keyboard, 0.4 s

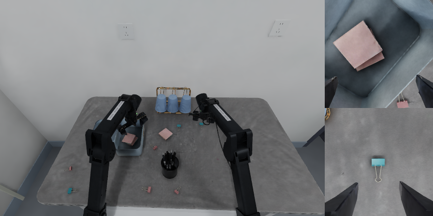R 235 770 654, 10 92 38, 97 -2 -23, 49. L -178 744 570, -5 100 8, 79 -1 61, 93. Camera 854, -1 71 71, 100 2 0

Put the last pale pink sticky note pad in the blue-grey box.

L> d76 r5 w6 i3 e37 l1
